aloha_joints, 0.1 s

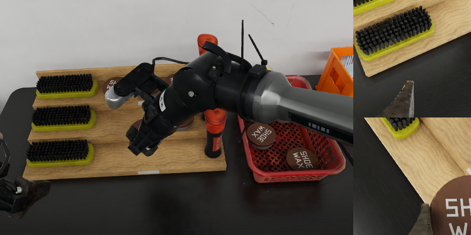R joints 49 116 -98 4 43 -9, 349 100 134, 31 44 -84, 82 -57 0, 66. L joints 26 56 -36 -40 53 67, 244 290 163, 56 -28 -78, -44 -90 1, 81. Camera 0 34 569, 66 2 -75, -3 -100 -4
[0.446, 0.980, -0.635, -0.706, 0.921, 1.163, 0.81, 0.850, 2.024, -1.710, 0.070, 0.746, -0.161, 0.66]

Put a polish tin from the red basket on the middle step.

[0.446, 0.980, -0.635, -0.706, 0.921, 1.163, 0.82, 0.840, 2.063, -1.796, 0.104, 0.788, -0.208, 0.55]
